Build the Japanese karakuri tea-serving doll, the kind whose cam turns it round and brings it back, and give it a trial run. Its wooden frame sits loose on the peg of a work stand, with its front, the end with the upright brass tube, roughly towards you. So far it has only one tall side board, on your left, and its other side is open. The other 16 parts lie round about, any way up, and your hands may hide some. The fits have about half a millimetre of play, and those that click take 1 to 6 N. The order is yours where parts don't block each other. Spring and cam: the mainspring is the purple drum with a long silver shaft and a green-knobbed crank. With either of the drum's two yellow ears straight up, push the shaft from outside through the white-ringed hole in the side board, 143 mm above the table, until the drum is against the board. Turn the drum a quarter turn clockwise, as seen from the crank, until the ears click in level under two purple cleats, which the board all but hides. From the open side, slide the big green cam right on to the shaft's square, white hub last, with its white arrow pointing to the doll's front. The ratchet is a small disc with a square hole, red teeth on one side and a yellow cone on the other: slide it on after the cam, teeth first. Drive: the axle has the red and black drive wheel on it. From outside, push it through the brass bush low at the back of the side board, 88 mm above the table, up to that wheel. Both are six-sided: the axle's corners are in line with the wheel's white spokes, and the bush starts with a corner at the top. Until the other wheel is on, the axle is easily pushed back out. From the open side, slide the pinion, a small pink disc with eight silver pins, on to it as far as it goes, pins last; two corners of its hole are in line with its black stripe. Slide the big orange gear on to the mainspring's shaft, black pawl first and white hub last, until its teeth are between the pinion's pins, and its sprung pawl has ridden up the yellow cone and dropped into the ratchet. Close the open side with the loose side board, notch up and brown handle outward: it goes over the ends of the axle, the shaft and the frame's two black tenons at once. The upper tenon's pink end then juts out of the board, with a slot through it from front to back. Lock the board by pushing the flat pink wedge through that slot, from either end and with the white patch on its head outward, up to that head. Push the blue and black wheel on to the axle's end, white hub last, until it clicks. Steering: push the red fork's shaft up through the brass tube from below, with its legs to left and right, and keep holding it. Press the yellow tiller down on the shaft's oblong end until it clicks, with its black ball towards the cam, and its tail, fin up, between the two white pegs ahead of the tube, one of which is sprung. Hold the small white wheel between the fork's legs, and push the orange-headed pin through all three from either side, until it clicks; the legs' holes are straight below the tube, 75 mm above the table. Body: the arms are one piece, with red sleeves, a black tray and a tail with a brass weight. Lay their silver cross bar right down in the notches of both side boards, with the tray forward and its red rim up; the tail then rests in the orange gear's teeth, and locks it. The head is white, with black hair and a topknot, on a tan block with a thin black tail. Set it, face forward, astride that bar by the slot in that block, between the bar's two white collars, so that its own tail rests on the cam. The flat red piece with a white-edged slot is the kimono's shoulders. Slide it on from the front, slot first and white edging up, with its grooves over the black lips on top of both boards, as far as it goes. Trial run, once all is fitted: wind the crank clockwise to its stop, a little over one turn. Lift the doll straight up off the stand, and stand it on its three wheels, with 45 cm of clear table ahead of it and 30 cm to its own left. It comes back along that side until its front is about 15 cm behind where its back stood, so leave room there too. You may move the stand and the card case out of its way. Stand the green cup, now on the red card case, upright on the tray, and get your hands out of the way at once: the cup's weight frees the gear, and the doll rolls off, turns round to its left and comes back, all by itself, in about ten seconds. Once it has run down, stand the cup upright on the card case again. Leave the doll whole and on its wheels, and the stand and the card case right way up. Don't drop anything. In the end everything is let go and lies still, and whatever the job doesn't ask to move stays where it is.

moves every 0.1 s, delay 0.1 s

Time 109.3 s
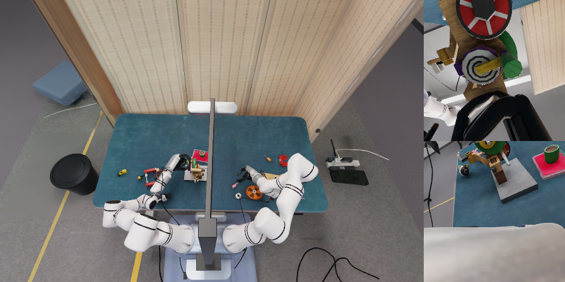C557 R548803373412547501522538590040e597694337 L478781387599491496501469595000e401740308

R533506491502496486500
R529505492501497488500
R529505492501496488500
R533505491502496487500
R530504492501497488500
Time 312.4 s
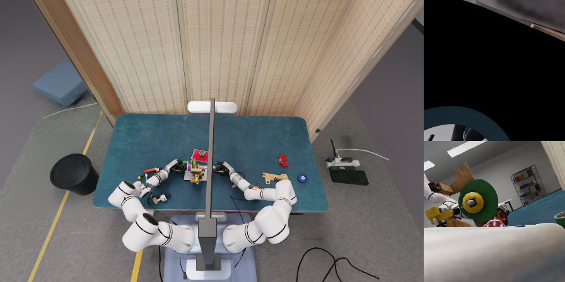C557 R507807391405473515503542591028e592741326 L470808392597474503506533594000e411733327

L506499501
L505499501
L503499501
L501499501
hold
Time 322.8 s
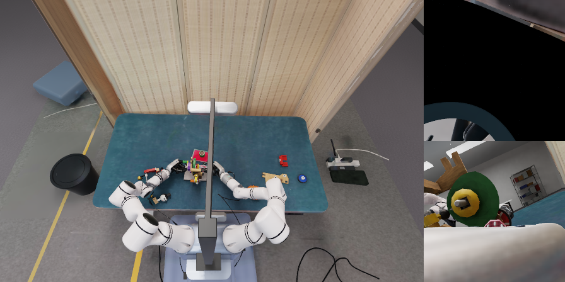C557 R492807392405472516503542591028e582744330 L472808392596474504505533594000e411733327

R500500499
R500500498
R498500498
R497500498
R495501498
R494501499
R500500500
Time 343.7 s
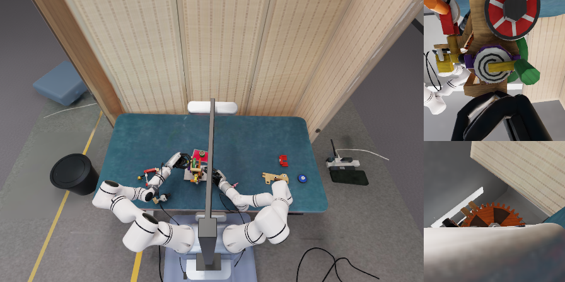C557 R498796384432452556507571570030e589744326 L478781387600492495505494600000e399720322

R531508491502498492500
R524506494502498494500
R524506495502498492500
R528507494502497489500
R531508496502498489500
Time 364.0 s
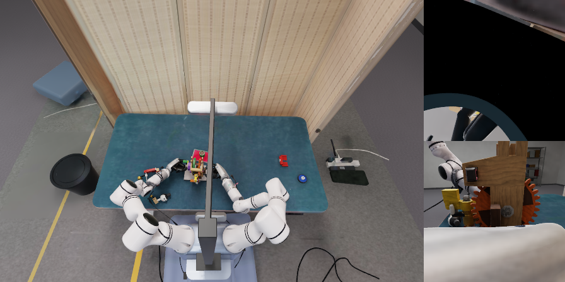C557 R499800382400500509509501600026e585743329 L472808393597474503506533594000e413733328

R524502496502499498500
R530505492503499496500
R533507489505498494500
R523505492504498495500
R522506491505498494500
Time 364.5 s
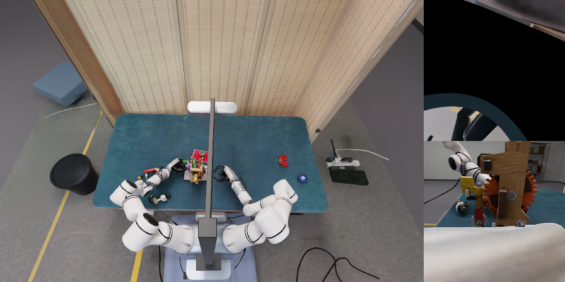C557 R511802378400505506506496600026e592741326 L472808393597474503506533594000e413733328

R527509487507497492500
R530512487506498491500
R529511488508497490500
R529511486510497488500
R522509490507498490500
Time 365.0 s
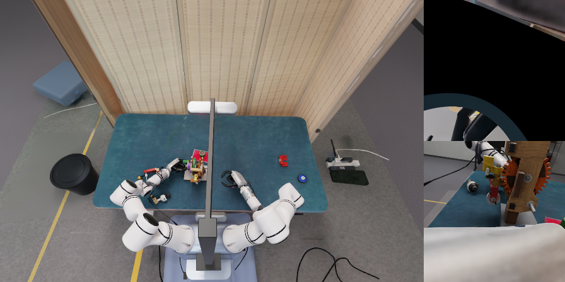C557 R526807370402522502498482598026e598740322 L472808393597474503506533594000e413733328

R517507493506499489500
R519507493509499486500
R516507494508500485500
R511506498508501483500
R507504499508501484500
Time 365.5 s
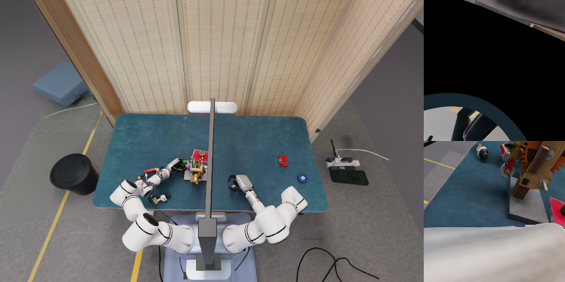C557 R533811367410544505491471595026e600741319 L472808393597474503506533594000e413733328

R507504498507501485500
R507504498507501485500
R507504499508502485500
R506505499507501484500
R506505499506500484500
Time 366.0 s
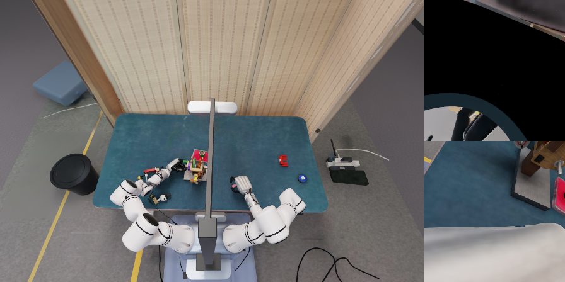C557 R538814366431571515480461590026e598743318 L472808393597474503506533594000e413733328

R504503500504499484500
R502502501502499484500
R500501502500498484500
R500500503499497484500
R499500503498496484500e498490512
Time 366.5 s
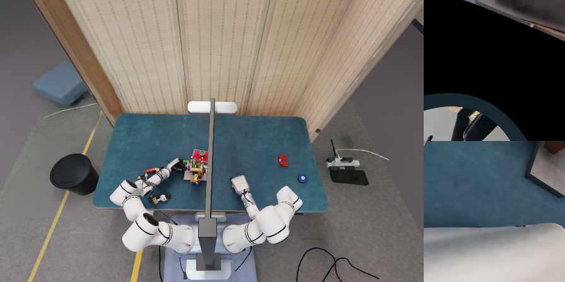C557 R540816366456589516465467588026e595743322 L472808393597474503506533594000e413733328

R499500503497496483500
R498500502497496484500
R498500502498496484500
R498501503498496483500
R497500503497496484500
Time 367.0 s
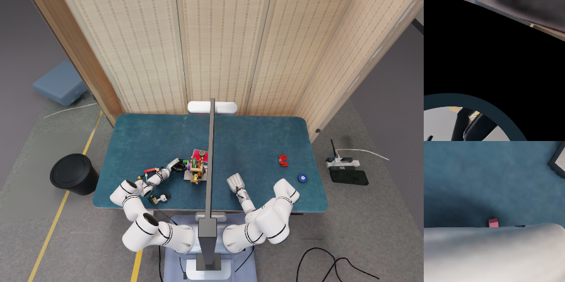C557 R540817368487599509450486585026e591739329 L472808393597474503506533594000e413733328

R498500503497496484500
R498500502498496483500
R497500501499498491500
R497499501
hold
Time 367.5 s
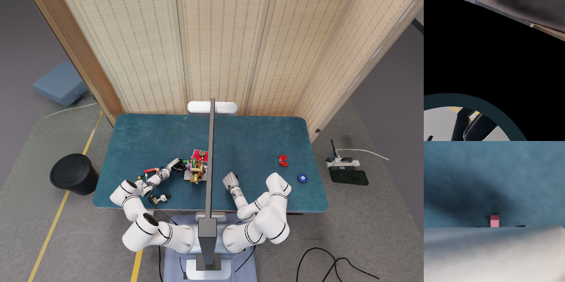C557 R539817368508600506444500583026e584737334 L472808393597474503506533594000e413733328

hold
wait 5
R501509500
R502516501500501500500
R503515500
R502512501
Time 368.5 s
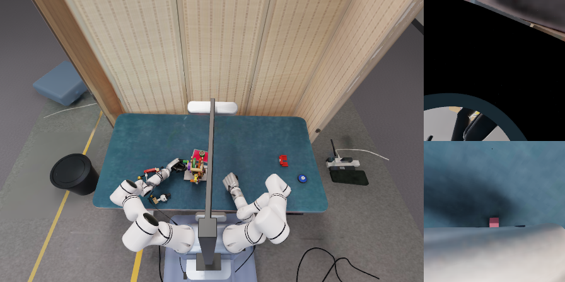C557 R540821369508600505445500583026e584739333 L472808393597474503506533594000e413733328

R501511501
R501510501500501500500
R501508500
R502507500
R502507500
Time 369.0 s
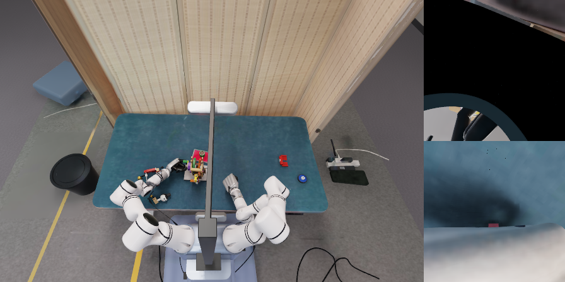C557 R540825369507600505446499584026e583741332 L472808393597474503506533594000e413733328

R501505500
R500503500
R500502500500500499488
R501501500500500499488
R501500500500500500495
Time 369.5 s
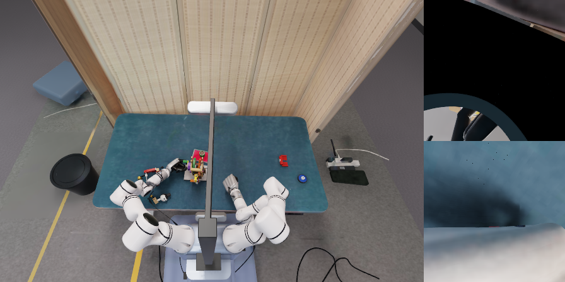C557 R540827369508600505446500584019e582742331 L472808393597474503506533594000e413733328

hold
hold
hold
R501502500500500500484
R501504501500500500484
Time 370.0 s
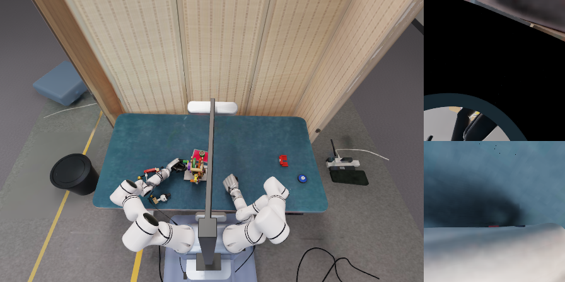C557 R540827369508600505446500584016e582742331 L472808393597474503506533594000e413733328

R501503500500500500491
R501503498499500500491
R501503498499500500491
R501503498
R501503498
R501503498
R501503498
R501503498
R501503498
R501503498
R500491497
R500478497
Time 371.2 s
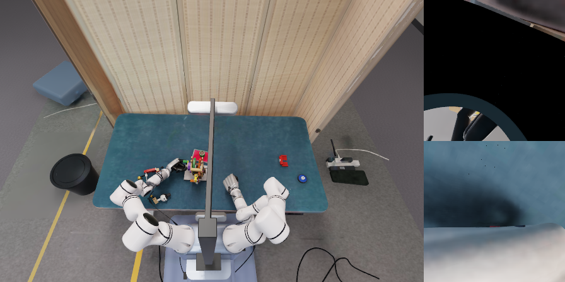C557 R541827369508600506446499584013e583741332 L472808393597474503506533594000e413733328

R498472499498499503491
R497475497497497506491
R496480493495495508491
R494483490494494510491
R495486489492493512491
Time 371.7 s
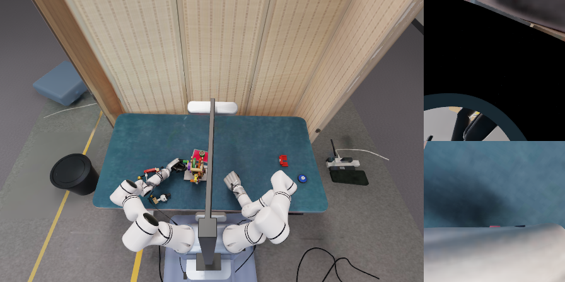C557 R539815367498600500442499581013e590730335 L472808393597474503506533594000e413733328

R495488488491492513491
R496489487492491513491
R495490486492491513491
R496490487491491512491
R497490490492491512491
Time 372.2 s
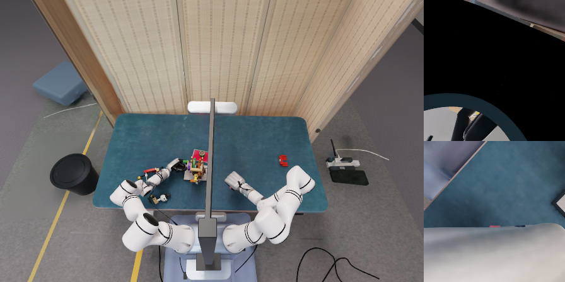C557 R535809361472594482432494573013e602715332 L472808393597474503506533594000e413733328

R498490490493491512491
R498491490493491512491
R498490491493491512491
R499491492494491511491
R498491492495491511491
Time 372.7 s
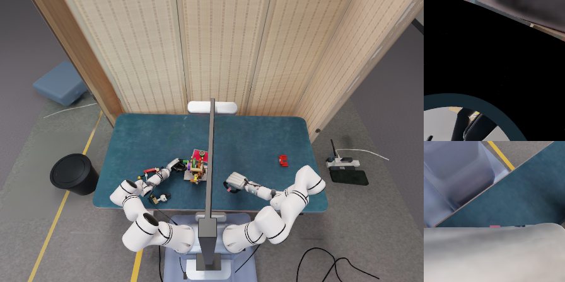C557 R532802354453579462425486564013e607707329 L472808393597474503506533594000e413733328

R497490492494491513491
R499495495497495507491
hold
hold
hold
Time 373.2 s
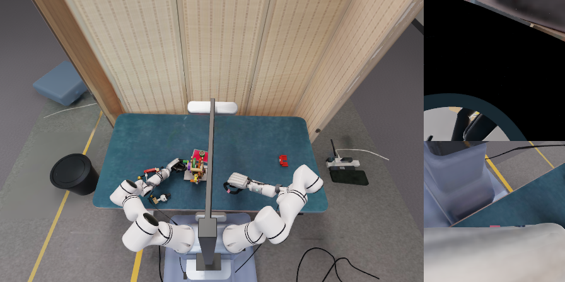C557 R531800351447570452421480558013e606709330 L472808393597474503506533594000e413733328

hold
R495498496508497500491
R491497491515493499491
R487495488516492500491
R488495489516493500491
R487495489516493500491
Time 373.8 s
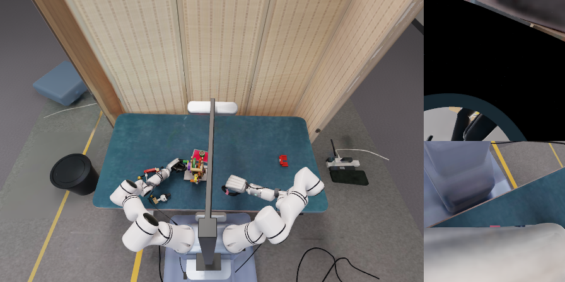C557 R528799348453581464416471545013e607711328 L472808393597474503506533594000e413733328

R486495489516493499491
R483495492516495498491
R480496493515496496491
R475498495515498495491
R472499497515500494491
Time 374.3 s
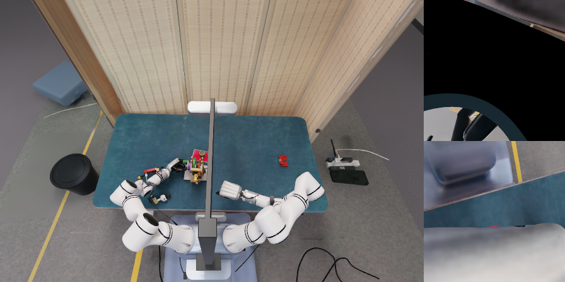C557 R519798345463593491409466524013e609718324 L472808393597474503506533594000e413733328

R470498498513501493491
R468497499513501492491
R468492504511500491491
R469488508508499491491e487518504
R471479516506497490491e480497524
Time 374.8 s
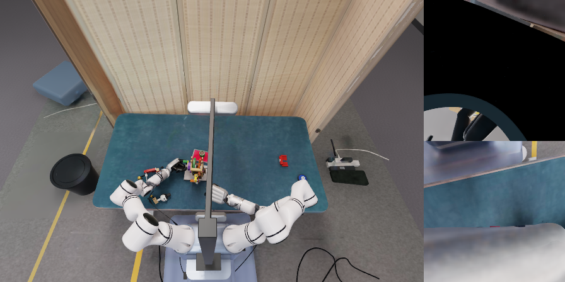C557 R505796348482597517404479516013e603724325 L472808393597474503506533594000e413733328

R473474521503495489491
R475466529502494488491
R477463533501493486491
R485474520501496492491
R493490506
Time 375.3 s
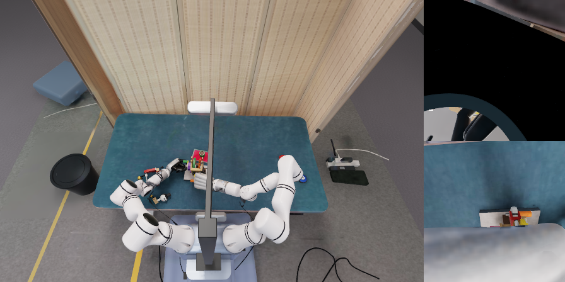C557 R494781361501598520400500507013e589708342 L472808393597474503506533594000e413733328

hold
hold
hold
R500500501501499500491
R500499503
R501499505
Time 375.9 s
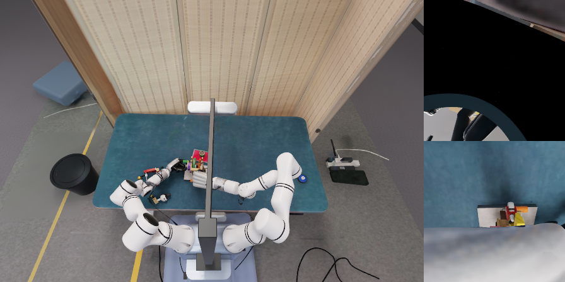C557 R494782361501598519400500506013e587705343 L472808393597474503506533594000e413733328

R501499506
R500500504
R500500503
hold
R499500502
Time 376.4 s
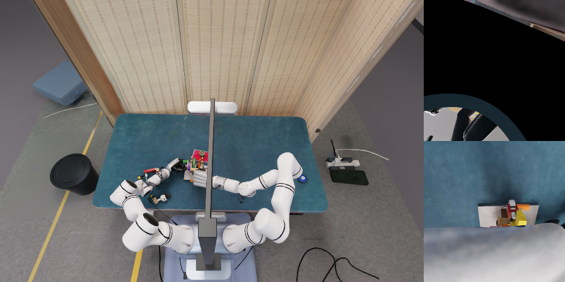C557 R495782363502598520400500506013e588704343 L472808393597474503506533594000e413733328

R500501502
R500501502
R501500503
R501500503
R501499505
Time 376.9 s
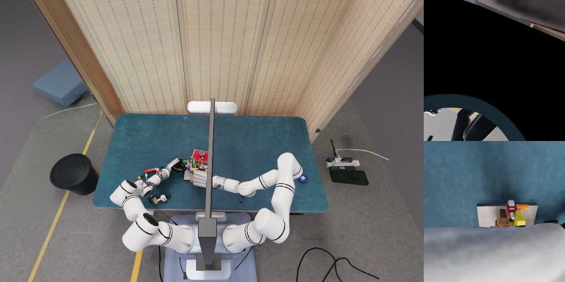C557 R494782363501598520400500506013e588705343 L472808393597474503506533594000e413733328

R501499506
R502499509
R500500500500500500491
hold
hold
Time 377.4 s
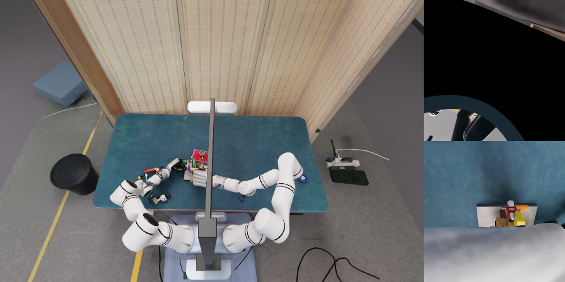C557 R494782363501598519400500505013e588704342 L472808393597474503506533594000e413733328

hold
hold
R500500498
R499500495
R499500494
R499500496
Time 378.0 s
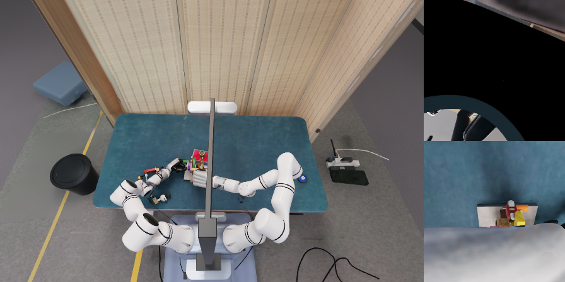C557 R494782362501598519400500506013e588705343 L472808393597474503506533594000e413733328

hold
hold
hold
R501499500
R502498501502499499491
R501498503
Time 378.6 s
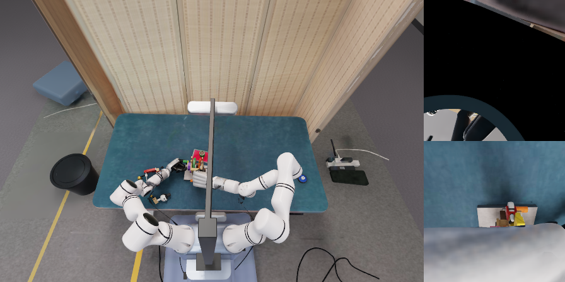C557 R494782362501598520400500505013e588705343 L472808393597474503506533594000e413733328

R500499504
R501499504
R500499504
R500500503
R500501503
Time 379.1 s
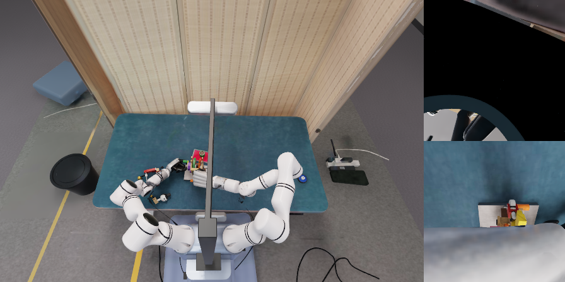C557 R495782363502598521400501504013e588704343 L472808393597474503506533594000e413733328

R500501503
R500501502
R499500502
R500500502
R500500503
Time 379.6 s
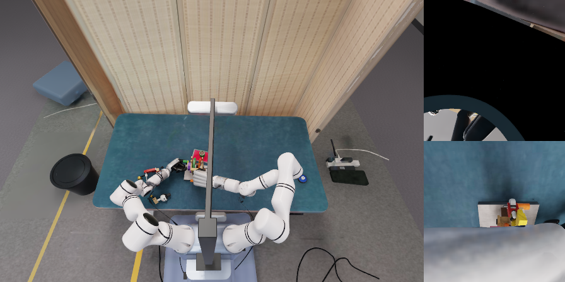C557 R495782363502598521400501504013e588704342 L472808393597474503506533594000e413733328

R500499504
R501499506
R501499508
R500499507
R500499507
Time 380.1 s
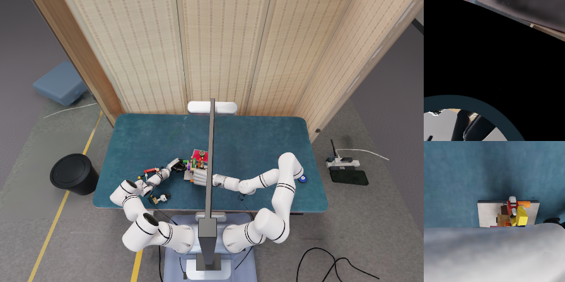C557 R495782366502598521400501505013e589704342 L472808393597474503506533594000e413733328

R501499508
R501499508
R501499508
R501499508
R501499508
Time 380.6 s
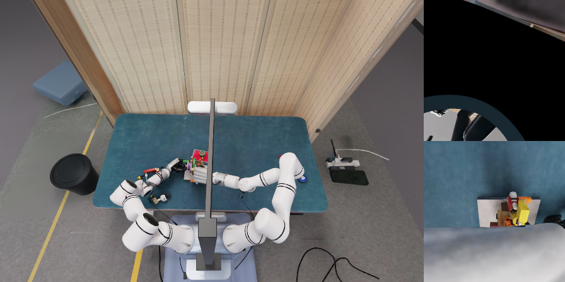C557 R495782369502598521400501504013e589704342 L472808393597474503506533594000e413733328

R500499505
R500499503
R500499502
R500499502
R500499502
R500499502
R500499502
R500499502
R500499502
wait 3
R500499500500500500516
R500499499500500500516
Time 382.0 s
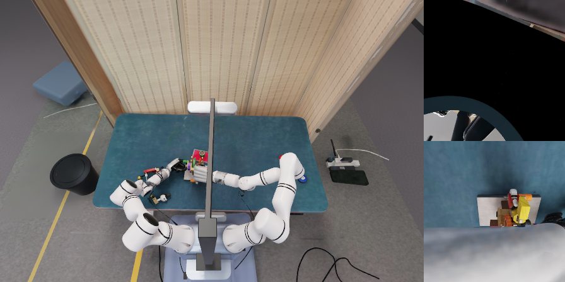C557 R495782370502598521400501504013e589703342 L472808393597474503506533594000e413733328

R500499498500500500510
R499500495499499499505
R499501494498499499510
R500502494498499500509
R500503493499499500506
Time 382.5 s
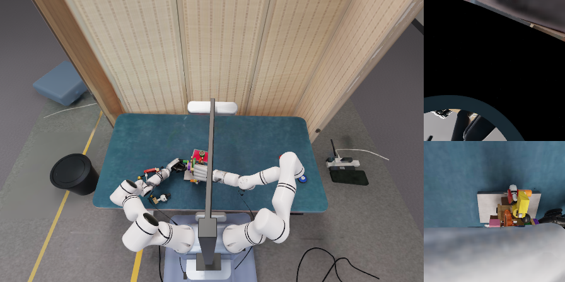C557 R495780371502598521400501505024e589702342 L472808393597474503506533594000e413733328

R500503494
R499503494
R500502496
R500496496
R500489495
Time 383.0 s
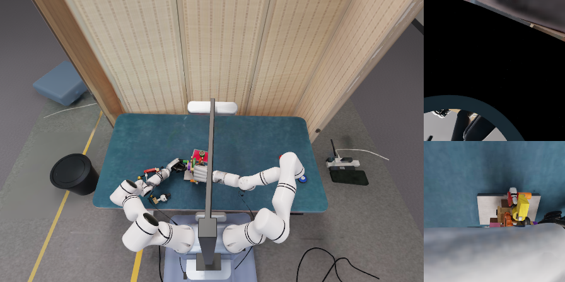C557 R495781369502598521400501504024e589702342 L472808393597474503506533594000e413733328

R502484497500501500500
R504482497
R514485499500504501508
R522490501499507501508
R530499503499509501506
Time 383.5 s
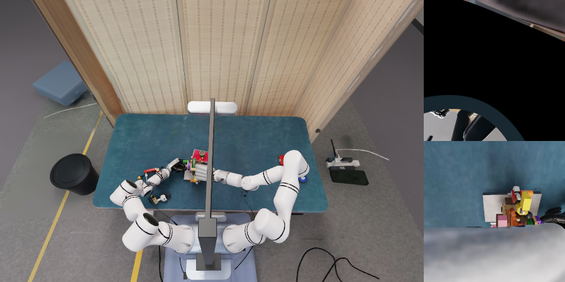C557 R500774368503598519400501510028e593695339 L472808393597474503506533594000e413733328

R533504504499509501500
R530506503499508501500
R529507504500508501500
R532510504499509501500
R535511505499510501500
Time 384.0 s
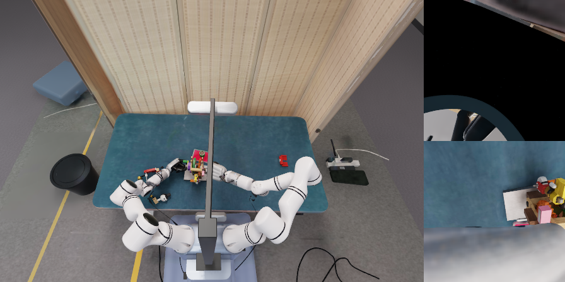C557 R515776369504598518403499523029e603697332 L472808393597474503506533594000e413733328

R522506503500506501500
R521506503500505501500
R528508504499507501500e514501484
R535510506499510500500e514501482
R523506505500506500500
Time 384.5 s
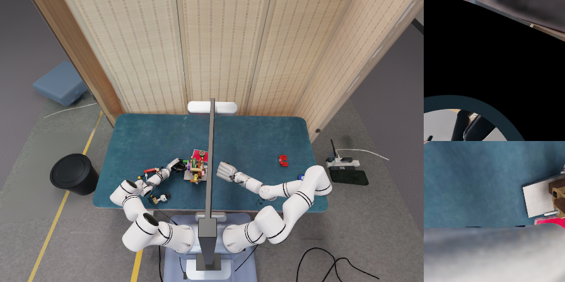C557 R531781371504599515407498538029e612701323 L472808393597474503506533594000e413733328

R523507504500506501500
R530508506500508501500
R536510506499509500500e511502482
R521505505500505500500e505499491
R522506504500506500500
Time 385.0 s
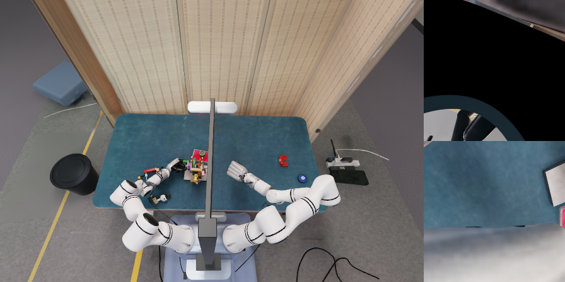C557 R543785373504599514413497548029e617702314 L472808393597474503506533594000e413733328

R530508504500508500500
R537510506500510500500
R522505505500506500500
R522505504500506500500
R529507504500508501500
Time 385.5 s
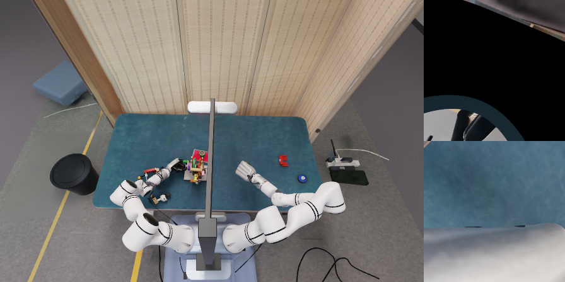C557 R556788374504599512419496559029e620703307 L472808393597474503506533594000e413733328

R538510505500510500500
R522505504500505500500
R522505503500505500500
R530506504500508500500
R538509505499510500500
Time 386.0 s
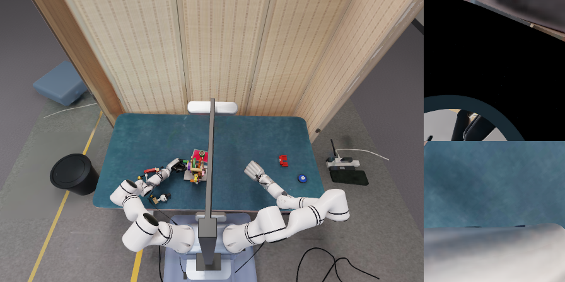C557 R571793375505599509429497570029e622704301 L472808393597474503506533594000e413733328

R522504504500506500500
R523505503501505500500
R529507504500508501500
R538509505499510499500e500499498
R521504503500506500500e500498501
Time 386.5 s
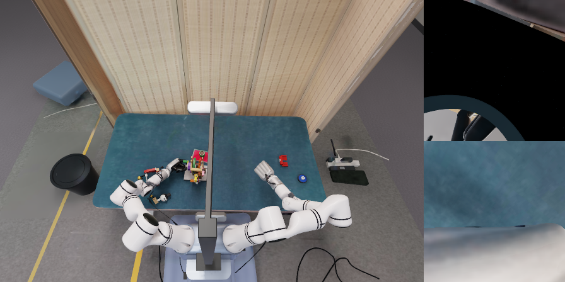C557 R585796377504600508439496579029e623705297 L472808393597474503506533594000e413733328

R523505503500505500500
R530508503500508501500
R539510504500510500500
R522505503500506500500
R523504504500505499500
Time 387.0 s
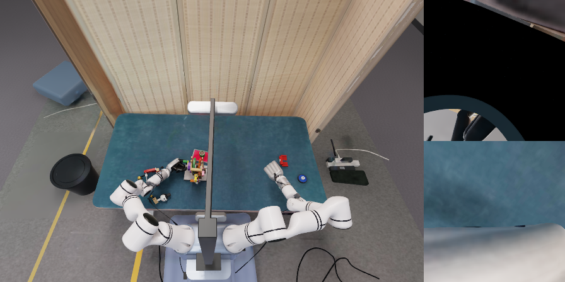C557 R597800378504600506449496586029e624706295 L472808393597474503506533594000e413733328

R528507504499508501500
R537509505499510500500
R522506503500506500500
R523506503500505500500
R529508504500508501500
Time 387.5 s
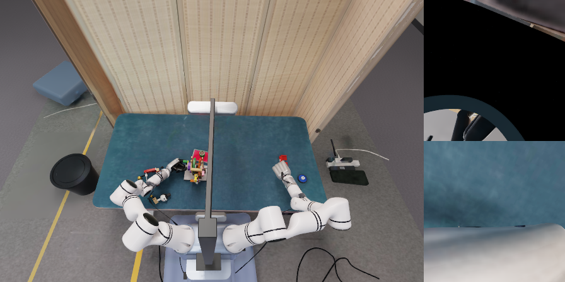C557 R610803379503600505459497591029e623708295 L472808393597474503506533594000e413733328

R538509505499509500500
R522505503499506500500
R523504504500505499500
R527508504500508502500
R538509504499509500500
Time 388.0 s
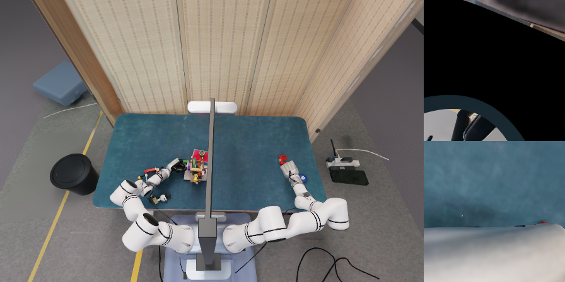C557 R626808381501600503474498596029e623711296 L472808393597474503506533594000e413733328

R523505504500505500500e498503507
R523505504500505499500
R529509503499508500500
R534509503499509500500
R522506502499506500500
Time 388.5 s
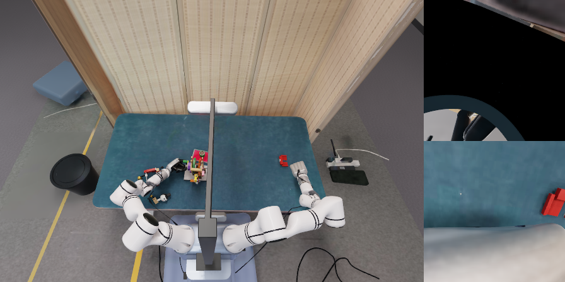C557 R638811383500600502485498599029e622714298 L472808393597474503506533594000e413733328

R519505502499504499500
R518505502500504500500
R518505501500504500500
R514504501499504500500
R511503501
